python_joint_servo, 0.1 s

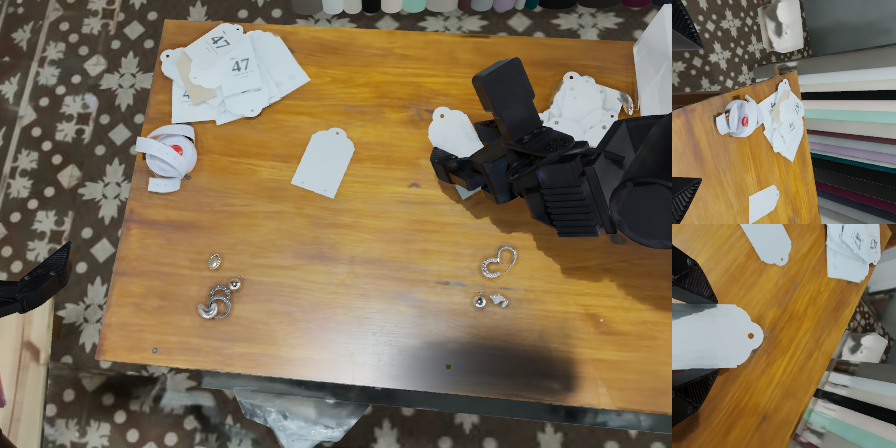R joints -57 -44 70 -103 -85 43 -31, 523 -70 67, 54 33 -77, 53 -85 0, 59. L joints 3 7 46 -129 -30 46 -92, 378 426 167, 75 -36 -56, -41 -91 3, 103. Camera 151 26 879, 31 8 -95, 3 -100 -7
right.servo_j([-0.987, -0.768, 1.222, -1.803, -1.484, 0.744, -0.536])
right.gripper.move(0.059)
left.servo_j([0.056, 0.116, 0.811, -2.248, -0.517, 0.799, -1.604])
left.gripper.move(0.103)

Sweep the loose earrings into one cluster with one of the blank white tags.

right.servo_j([-0.968, -0.830, 1.229, -1.854, -1.423, 0.703, -0.442])
right.gripper.move(0.045)
